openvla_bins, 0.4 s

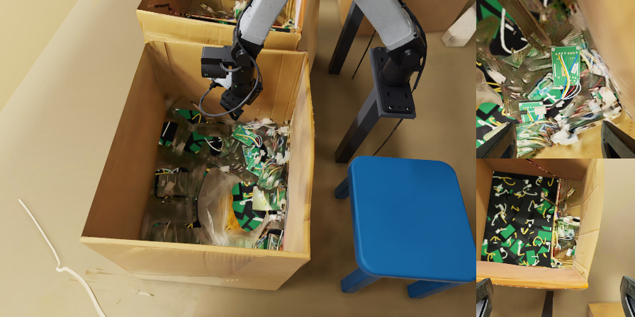R 140 -759 706, -47 38 80, 8 -88 47, 98. L 8 -144 894, -3 45 89, 60 -71 38, 65. Camera 1014, 0 -45 -89

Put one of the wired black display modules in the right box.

128 128 128 128 128 128 255 129 142 162 128 126 123 171
